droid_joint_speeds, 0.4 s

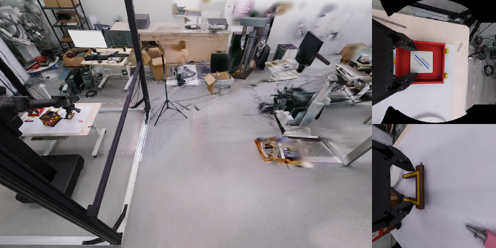R joints -58 -37 98 -57 149 -1 -40, 452 -178 6, 2 48 -88, -100 7 1, 98. L joints -48 33 -60 -54 88 50 29, 519 297 10, 26 2 -96, 6 -100 0, 77. Camera -1253 -1711 1713, 67 -1 -74, -2 -100 0

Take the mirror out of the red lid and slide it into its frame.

[-0.08, -0.11, 0.00, -0.22, -0.02, -0.12, 0.00, 0.47, 0.00, 0.07, 0.05, -0.14, 0.09, 0.06, 0.11, 0.67]
